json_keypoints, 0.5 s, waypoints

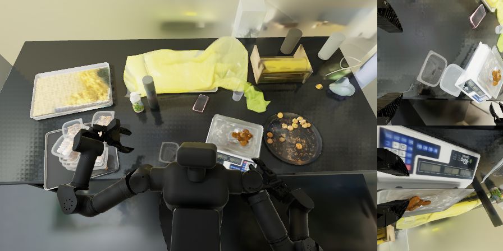R 185 -351 144, 79 45 -41, 51 -13 85, 45. L 266 362 213, 11 -67 -74, -94 -32 15, 105. Camera -190 31 1327, 46 1 -89, 3 -100 1
{"right": {"points": [89.9, -404.7, 193.2, 168.3, -346.2, 116.5, 201.7, -354.9, 171.7]}, "left": {"points": [252.8, 441.6, 301.5, 206.9, 341.7, 222.6, 324.1, 381.5, 203.5]}}

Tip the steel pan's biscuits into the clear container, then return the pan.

{"right": {"points": [90.0, -404.8, 193.4, 168.7, -346.1, 117.4, 201.6, -354.8, 171.5]}, "left": {"points": [252.1, 442.4, 301.0, 205.9, 342.9, 221.8, 323.0, 382.7, 202.4]}}
